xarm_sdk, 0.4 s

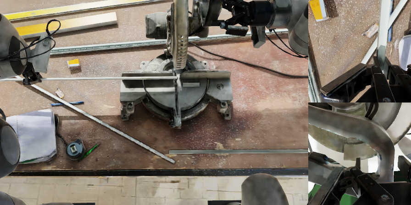R 588 -194 421, 1 100 0, -100 1 0, 65. L 522 427 145, -1 0 -100, -100 0 1, 12. Camera 29 -13 1097, 38 0 -93, -2 -100 0
right.set_servo_cartesian([588.3, -194.5, 420.6, -20.7, 89.7, 68.6])
right.set_gripper_position(624)
left.set_servo_cartesian([522.1, 426.9, 145.0, 179.6, -0.3, -90.2])
left.set_gripper_position(119)

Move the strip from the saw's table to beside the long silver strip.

right.set_servo_cartesian([588.5, -195.1, 419.8, -160.9, 89.9, -71.7])
right.set_gripper_position(618)
left.set_servo_cartesian([516.2, 418.4, 145.2, 179.7, -0.5, -90.5])
left.set_gripper_position(0)
